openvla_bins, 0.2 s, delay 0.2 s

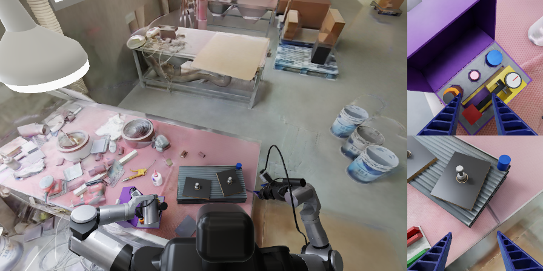R 309 299 1057, -42 12 90, 79 -45 42, 61. L -338 415 1085, -39 28 88, 68 -55 48, 43. Camera 1234, 2 -66 -75

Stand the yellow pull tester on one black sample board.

128 128 128 128 128 128 154 132 124 134 130 146 149 108
